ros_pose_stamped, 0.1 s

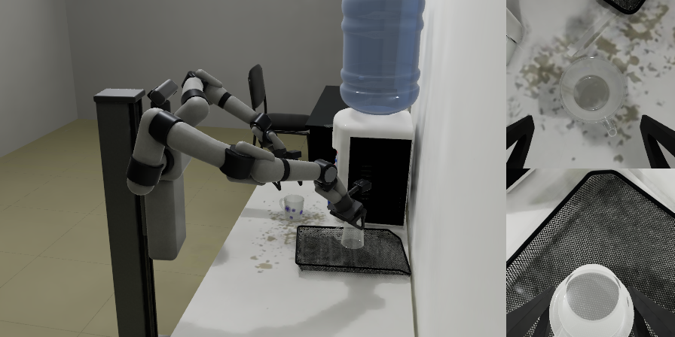R 632 16 102, 42 37 -83, 65 -76 -1, 60. L 415 283 117, 34 -46 -82, -80 -59 0, 89. Base. Camera 488 -1619 873, -10 93 -34, 99 11 0
right_pose: {position: {x: 0.6324, y: 0.0163, z: 0.1019}, orientation: {x: -0.897, y: -0.329, z: -0.275, w: 0.104}}
right_gripper: {position: 0.0601}
left_pose: {position: {x: 0.4149, y: 0.2834, z: 0.1168}, orientation: {x: 0.852, y: -0.430, z: 0.268, w: 0.135}}
left_gripper: {position: 0.0894}
base: {forward: 0.0000, left: 0.0000, turn_left: 0.000}

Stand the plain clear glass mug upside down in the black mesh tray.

right_pose: {position: {x: 0.6328, y: 0.0164, z: 0.0962}, orientation: {x: -0.897, y: -0.330, z: -0.275, w: 0.105}}
right_gripper: {position: 0.0531}
left_pose: {position: {x: 0.4150, y: 0.2832, z: 0.1164}, orientation: {x: 0.852, y: -0.430, z: 0.268, w: 0.135}}
left_gripper: {position: 0.0900}
